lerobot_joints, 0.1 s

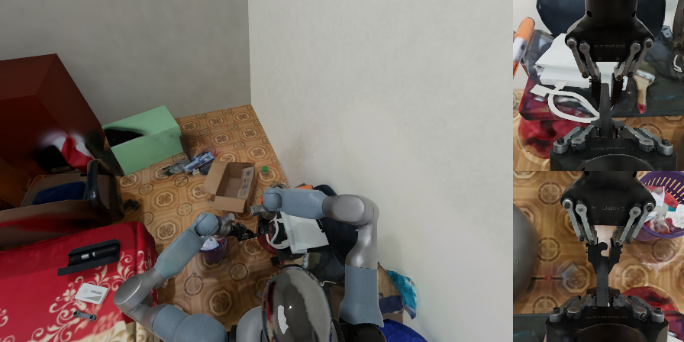R joints -120 -81 75 83 70 -24 -45, 485 42 591, -4 20 -98, 97 23 1, 17. L joints 2 -35 32 -100 -37 37 50, 478 72 589, 14 -67 -73, -98 -20 0, 17. Camera -67 77 1722, 65 -3 -76, -5 -100 -1
{"right_j1.pos": -120.1, "right_j2.pos": -81.1, "right_j3.pos": 75.1, "right_j4.pos": 83.0, "right_j5.pos": 70.4, "right_j6.pos": -24.1, "right_j7.pos": -45.0, "right_grip.pos": 16, "left_j1.pos": 2.1, "left_j2.pos": -34.9, "left_j3.pos": 31.6, "left_j4.pos": -100.1, "left_j5.pos": -36.7, "left_j6.pos": 36.5, "left_j7.pos": 49.8, "left_grip.pos": 16}

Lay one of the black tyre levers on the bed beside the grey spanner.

{"right_j1.pos": -120.3, "right_j2.pos": -81.3, "right_j3.pos": 75.1, "right_j4.pos": 82.5, "right_j5.pos": 70.4, "right_j6.pos": -24.0, "right_j7.pos": -45.7, "right_grip.pos": 34, "left_j1.pos": 2.0, "left_j2.pos": -35.0, "left_j3.pos": 31.6, "left_j4.pos": -100.0, "left_j5.pos": -36.8, "left_j6.pos": 36.5, "left_j7.pos": 50.0, "left_grip.pos": 0}
